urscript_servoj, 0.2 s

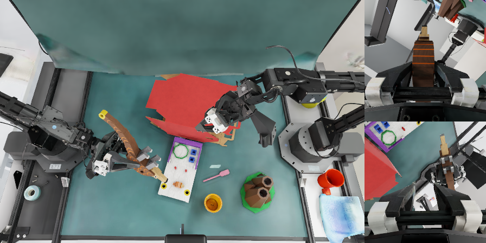R joints 4 -14 9 6 54 -137, -40 -52 322, -14 65 -75, -71 46 53, 33. L joints -19 -29 67 -1 -33 153, -111 134 230, -31 -94 -10, 85 -23 -47, 36. Camera -304 -1 906, 42 1 -91, 0 -100 -1
servoj([0.0622, -0.2486, 0.1573, 0.1033, 0.9486, -2.3960]) # right
rq_move(125) # right
servoj([-0.3245, -0.4995, 1.1665, -0.0158, -0.5740, 2.6670]) # left
rq_move(116) # left

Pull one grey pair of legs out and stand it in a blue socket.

servoj([0.1649, -0.1878, 0.1057, 0.0372, 0.8897, -2.4223]) # right
rq_move(89) # right
servoj([-0.3469, -0.4507, 1.1470, -0.0070, -0.6480, 2.6653]) # left
rq_move(255) # left
